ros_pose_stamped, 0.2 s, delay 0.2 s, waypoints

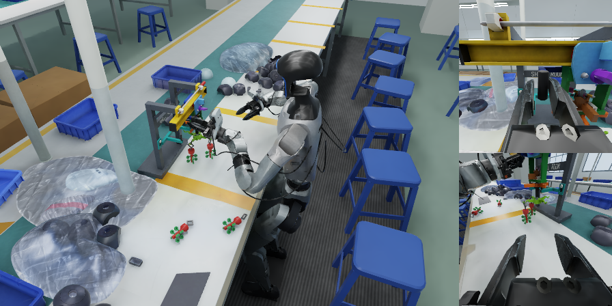R 254 -209 129, 60 78 -19, 79 -61 -1, 43. L 379 53 242, 97 -3 26, -4 -100 1, 18. Camera -34 966 893, 22 -75 -63, -96 -28 0
right_pose: {position: {x: 0.2536, y: -0.2087, z: 0.1294}, orientation: {x: -0.695, y: -0.338, z: -0.569, w: 0.281}}
right_gripper: {position: 0.0434}
left_pose: {position: {x: 0.3794, y: 0.0533, z: 0.2416}, orientation: {x: 0.608, y: -0.009, z: 0.794, w: 0.016}}
left_gripper: {position: 0.0184}

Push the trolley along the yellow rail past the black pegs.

right_pose: {position: {x: 0.2539, y: -0.2077, z: 0.1294}, orientation: {x: -0.695, y: -0.339, z: -0.568, w: 0.281}}
right_gripper: {position: 0.0435}
left_pose: {position: {x: 0.3805, y: 0.0668, z: 0.2397}, orientation: {x: 0.608, y: -0.008, z: 0.794, w: 0.014}}
left_gripper: {position: 0.0183}
